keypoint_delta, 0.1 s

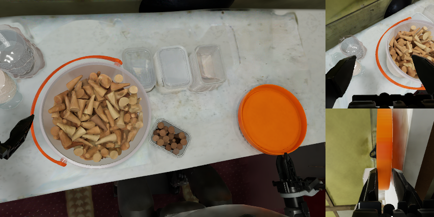R 488 673 0, -16 5 99, 0 100 -5, 21. L -151 425 72, 35 62 71, 90 -2 -43, 82. Camera 704, 21 96 18, 98 -21 0

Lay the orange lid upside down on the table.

R500504500498525499498482501 L500500500
